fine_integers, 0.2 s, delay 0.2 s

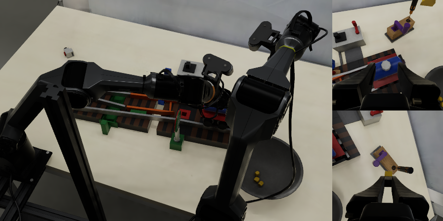R 457 -290 223, 42 16 -89, 88 -30 37, 12. L 334 -170 167, 70 -13 -71, -18 -98 1, 40. Camera -360 -317 960, 57 25 -78, 40 -92 0
45659,-29013,22317,23339,17767,6769,1214,33383,-17010,16698,28216,-2477,11714,3993

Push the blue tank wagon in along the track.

42820,-32435,21039,24521,16625,6059,0,33383,-17010,16698,28214,-2465,11712,4012
